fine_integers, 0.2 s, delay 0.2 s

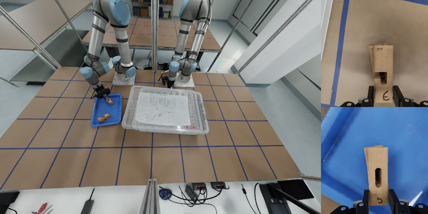R 335 -473 56, 0 0 -100, 69 -73 0, 33. L 219 162 53, 0 0 -100, -98 -20 0, 33. Camera 870 7 819, -49 7 -87, 2 100 6
33461,-47313,5605,29194,11571,-18,3303,21948,16185,5309,24260,-19905,20,3305

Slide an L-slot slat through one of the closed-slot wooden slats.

33378,-47224,5484,29194,11571,-18,30,22015,16178,5270,24254,-19904,10,11
